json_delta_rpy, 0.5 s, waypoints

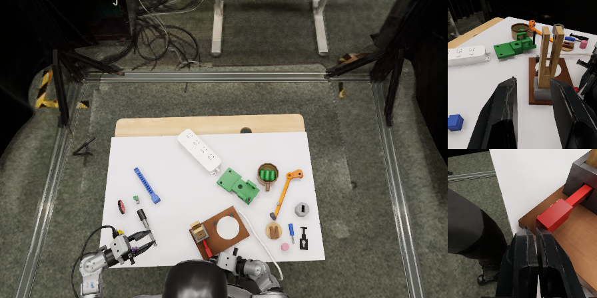R 131 1 46, 24 84 -48, 96 -27 -1, 4. L 189 184 218, 47 -85 -25, -88 -48 0, 27. Camera 65 -42 1196, 38 0 -92, -3 -100 -1

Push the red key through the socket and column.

{"right": {"position": {"x": 12.1, "y": 3.7, "z": 0.0}, "rotation": {"roll": -0.2, "pitch": 0.6, "yaw": -0.6}}, "left": {"position": {"x": 0.2, "y": 0.0, "z": -0.1}, "rotation": {"roll": 0.0, "pitch": -0.1, "yaw": 0.2}, "grip": 0.33}}
